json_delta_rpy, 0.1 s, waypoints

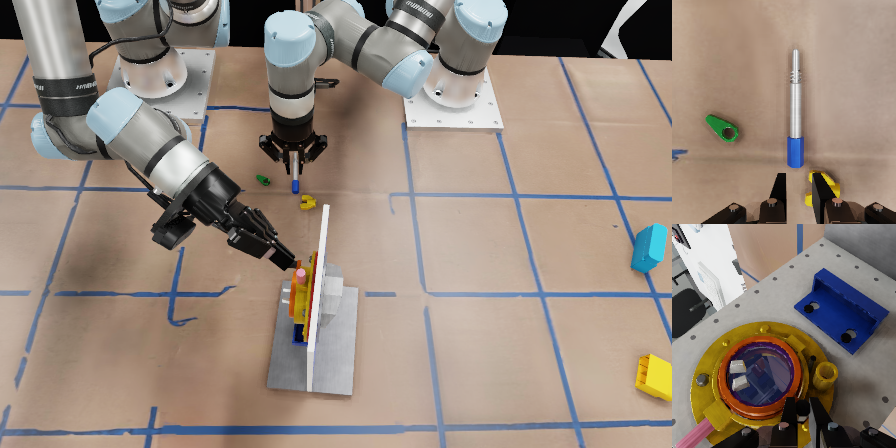R 579 -25 224, 51 75 -42, -70 7 -71, 11. L 304 -22 82, 5 0 -100, -3 100 0, 19. Camera 850 11 814, -49 6 -87, 2 100 6

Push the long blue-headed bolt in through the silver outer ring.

{"right": {"position": {"x": 0.0, "y": -0.5, "z": 0.6}, "rotation": {"roll": 0.6, "pitch": -0.1, "yaw": 0.0}, "grip": 0.00}, "left": {"position": {"x": -7.6, "y": 1.8, "z": -9.7}, "rotation": {"roll": -0.1, "pitch": 0.8, "yaw": -0.2}}}
